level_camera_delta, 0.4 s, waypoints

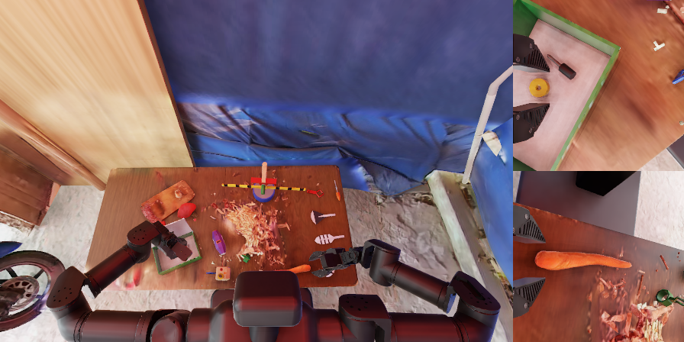R 232 1213 142, -49 87 -9, -18 0 98, 44. L -369 1245 215, 0 100 0, -63 0 -78, 40. Camera 1268, -1 90 44, 100 1 0

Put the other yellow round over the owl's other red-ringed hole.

R500500500500500500501 L499509501500500500501
